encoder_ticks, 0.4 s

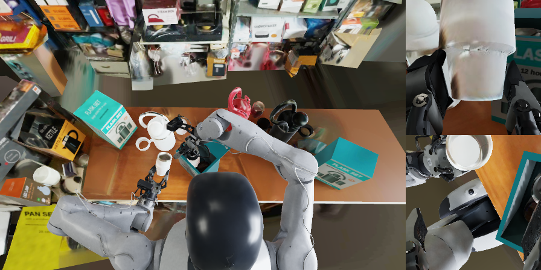R joints 19 -78 3 -77 35 11 68, 393 132 360, -13 59 -80, 76 -46 -46, 100. L joints 1 -25 63 -120 -1 38 85, 349 235 227, 91 -37 18, -36 -93 -7, 53. Camera 54 25 1272, 41 2 -91, 1 -100 -1
2267,1161,2080,1171,2443,2176,2827,100,2064,1768,2770,677,2042,2485,3015,53

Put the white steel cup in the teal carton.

2241,1156,2068,1144,2437,2184,2794,100,2119,1726,2687,717,2117,2466,3010,11
